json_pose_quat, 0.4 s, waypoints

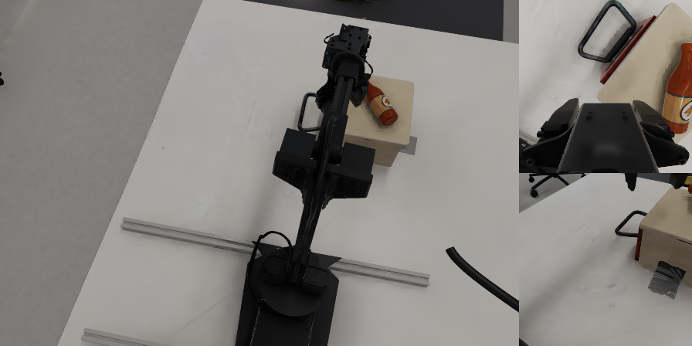R 315 -12 170, -2 -1 -100, 61 -79 -1, 56. Camera -197 7 867, 44 11 -89, 24 -97 0
{"arm": {"position": [0.315, -0.012, 0.170], "rotation": [0.001, -0.946, -0.323, 0.013], "gripper": 0.056}}

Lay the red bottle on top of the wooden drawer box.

{"arm": {"position": [0.315, -0.012, 0.172], "rotation": [-0.003, -0.949, -0.315, 0.004]}}
